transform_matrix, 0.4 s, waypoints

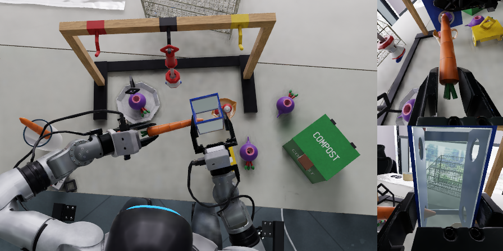R 303 -66 166, 93 31 19, 30 -95 11, 60. L 267 60 119, 44 -81 -39, -88 -31 -35, 22. Camera 86 -43 927, 24 2 -97, 10 -100 0
right matrix: -0.210 0.299 0.931 0.303 0.046 -0.948 0.315 -0.066 0.977 0.109 0.185 0.166; gripper: 0.060
left matrix: -0.164 -0.883 0.440 0.267 -0.497 -0.311 -0.810 0.060 0.852 -0.352 -0.388 0.119; gripper: 0.022

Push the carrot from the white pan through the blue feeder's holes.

right gripper: 0.019
left matrix: -0.167 -0.883 0.439 0.271 -0.494 -0.310 -0.812 0.046 0.853 -0.353 -0.384 0.120; gripper: 0.000
